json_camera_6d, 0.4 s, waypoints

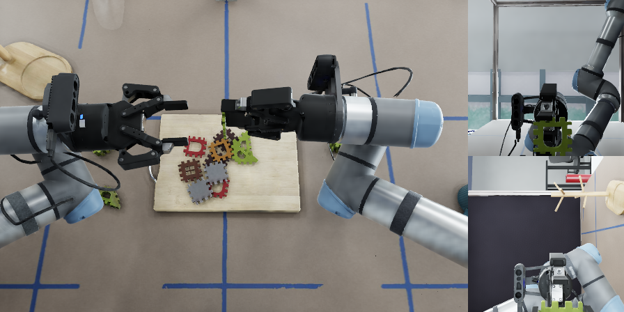R -10 -68 569, -100 -6 1, -1 35 94, 47. L -81 -52 568, 100 -5 2, 5 94 -34, 61. Camera 815, 1 -35 -94
{"right": {"position": [-0.010, -0.068, 0.569], "rotation": [0.058, -0.937, 0.345, -0.010, 0.345, 0.938], "gripper": 0.047}, "left": {"position": [-0.081, -0.052, 0.568], "rotation": [0.005, -0.346, -0.938, 0.054, 0.937, -0.345], "gripper": 0.061}}

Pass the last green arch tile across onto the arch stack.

{"right": {"position": [-0.009, -0.067, 0.570], "rotation": [0.059, -0.937, 0.345, -0.008, 0.345, 0.939], "gripper": 0.034}, "left": {"position": [-0.022, -0.057, 0.566], "rotation": [-0.010, -0.349, -0.937, 0.053, 0.935, -0.349], "gripper": 0.061}}
